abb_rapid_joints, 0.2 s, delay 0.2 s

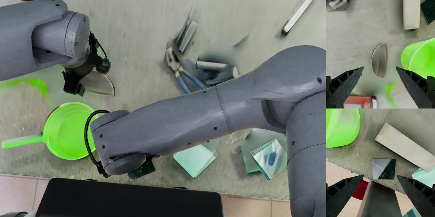R joints -32 -84 -27 -103 144 8 -72, 121 60 47, -10 -5 -99, 45 -89 0, 78. L joints 28 -37 8 -103 1 41 -57, 323 195 84, 0 0 -100, -99 17 0, 78. Camera 93 -16 903, 19 2 -98, 9 -100 0
T_ROB_R: MoveAbsJ [-32.0,-83.7,-26.8,-102.6,144.3,7.8,-72.3], vmax, fine, tool0;
T_ROB_R: g_MoveTo 78.4;
T_ROB_L: MoveAbsJ [28.0,-36.6,7.7,-103.1,1.4,41.1,-56.6], vmax, fine, tool0;
T_ROB_L: g_MoveTo 78.4;

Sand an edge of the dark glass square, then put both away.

T_ROB_R: MoveAbsJ [-29.9,-84.7,-29.1,-102.4,145.8,6.8,-70.0], vmax, fine, tool0;
T_ROB_L: MoveAbsJ [28.6,-37.2,7.7,-101.9,1.3,40.5,-56.3], vmax, fine, tool0;
